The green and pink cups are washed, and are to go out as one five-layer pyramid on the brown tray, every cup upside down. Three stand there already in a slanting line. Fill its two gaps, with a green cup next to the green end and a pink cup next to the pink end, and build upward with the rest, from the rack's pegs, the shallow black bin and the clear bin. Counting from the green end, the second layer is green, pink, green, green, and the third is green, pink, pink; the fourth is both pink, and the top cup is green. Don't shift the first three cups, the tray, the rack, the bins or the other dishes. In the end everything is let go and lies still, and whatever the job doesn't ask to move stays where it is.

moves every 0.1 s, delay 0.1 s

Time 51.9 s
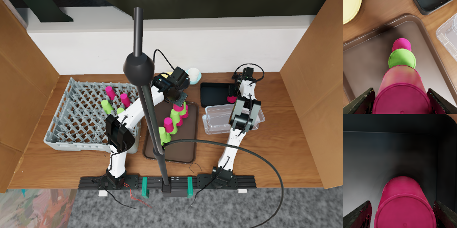C560 R598739423501589545600501496052 L506696382529588537582497443049

R501478505504500499490 L500477500505500496509
R503460509507500498490 L499458498508500492500
R503441509508500498491 L495444496510501490500
R503424509509500497490 L491433494512502489500
R501416507507501498490 L469446492508501492500
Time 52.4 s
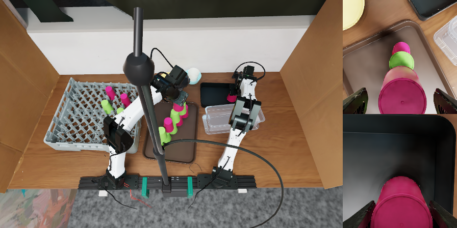C560 R597735422500590544600502496047 L505690382532585541582496443060

R501414505505502498490 L450466491503500496500
R487410490506503498490 L426487496500495499500
R474417474506504499490 L416500499498492500500
R455441453503505500490 L416513501498490500500
R441449445506505500490 L420520502498489499500
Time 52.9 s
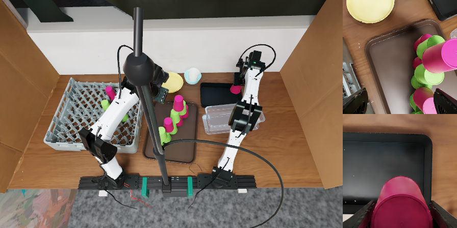C560 R593707416501590544600501494047 L479681380530583547588496452060

R435460439506506500490 L424531500497488500500
R436470438504507501490 L427538500496487500500
R440478439503508501490 L430543500496487500500
R442481440503509502490 L431545500496487500500
R444481441504511502490 L436552502495488500500
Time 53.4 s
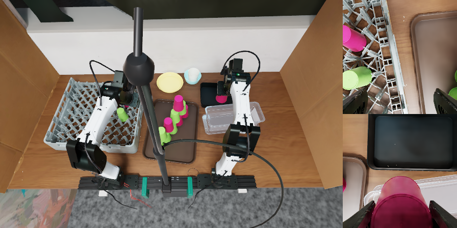C560 R565695390502588547600501494047 L445698382516586549597496475060

R445480440505512502490 L441556503493489501500
R446481439504513503490 L455551504493491501500
R447482440504515504490 L467547505494493500500
R440483450504513504490 L481536504495497500500
R433483459504512504490 L489526503496499500500
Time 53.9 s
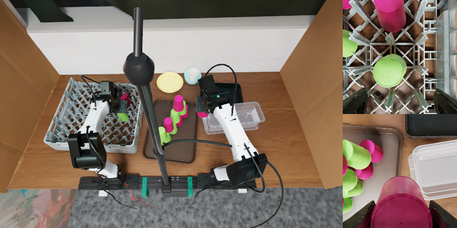C560 R537689364501588548600503492047 L424718384506589545600497493060

R426471485508508508490 L495514503
R419454510514506513490 L496508501
R438484520507505506490 L496505500
R459521518498503496490 L496505500
R479535513494503492490 L496505500
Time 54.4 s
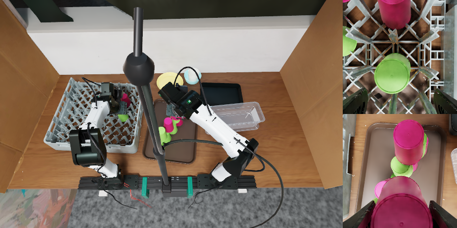C560 R505683359495586552599509494047 L423722384506590543600497493060

R485528510496502494490 L496504500
R493511505499502497490 L497504500
R497503502 L499503500
hold
hold
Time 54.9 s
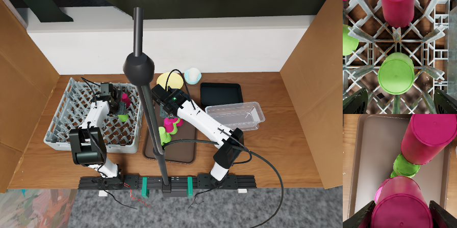C560 R501692362501589546600502494047 L422723384505590542600497493060

hold
hold
hold
R500498501
R500497501
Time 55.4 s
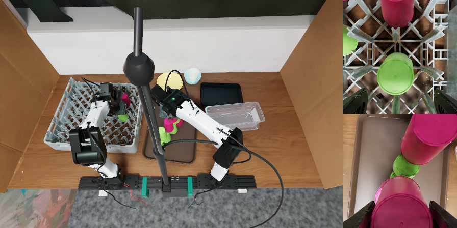C560 R500693362503589546600501492047 L422723384506590542600497493060

R500497501
R499497501
R499498500
hold
hold
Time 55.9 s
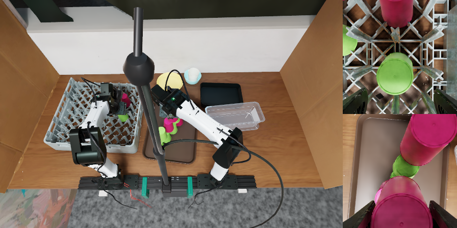C560 R500692362503588547600501492047 L422723384506590542600497493060

hold
R499502503 L499505502
R499505507499499500490 L497511504
R496503513500499501490 L496519505
R494500518501499503490 L497523506
R497504516500499502490 L498523505
R501510510498499500490 L499521505
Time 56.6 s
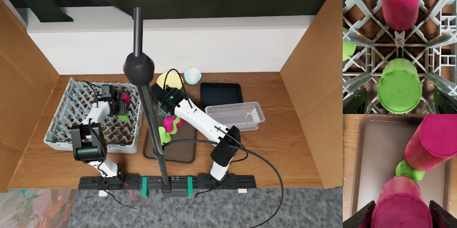C560 R499693365502588548600502492047 L421729387506590543600497494060

R502512505497499499490 L500514503499501500495
R502512503497499499490 L500509502499501500495
R502510502497499499490 L501504501
R503509501
R503509501
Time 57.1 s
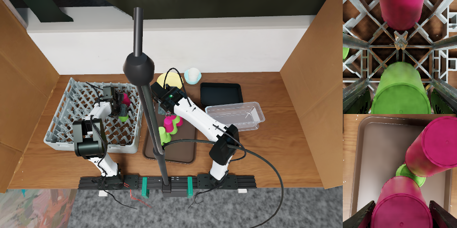C560 R499694367503588547600501492047 L421734388506590542600496493056

R503508501
R502508501
R502508501
R502508500
R501507499
R501504499
